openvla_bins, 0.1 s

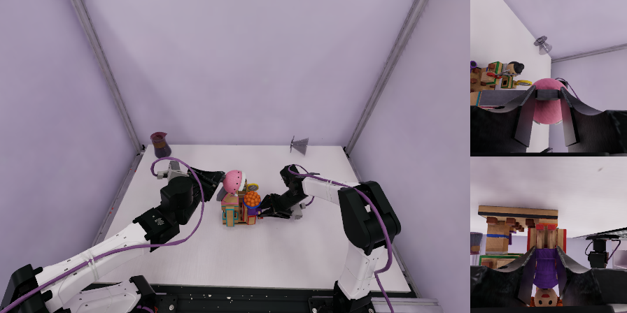R 103 221 843, -55 60 58, 8 73 -68, 27. L -55 65 690, 30 -58 76, 39 -65 -65, 33. Camera 825, -1 -70 -71

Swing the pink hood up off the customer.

128 128 128 128 128 128 0 124 129 129 128 133 123 0
